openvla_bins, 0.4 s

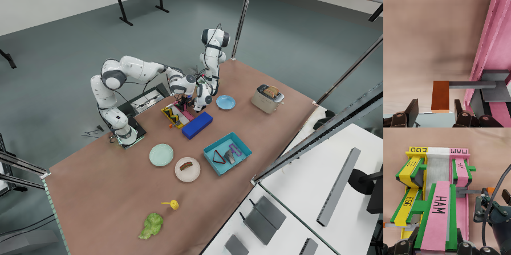R -65 -200 1322, -17 36 92, 77 -54 35, 45. L -17 -250 1524, -44 -7 90, -77 54 -34, 48. Camera 1204, 0 -55 -83

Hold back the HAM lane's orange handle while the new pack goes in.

129 128 129 128 128 128 15 132 130 125 128 127 128 1
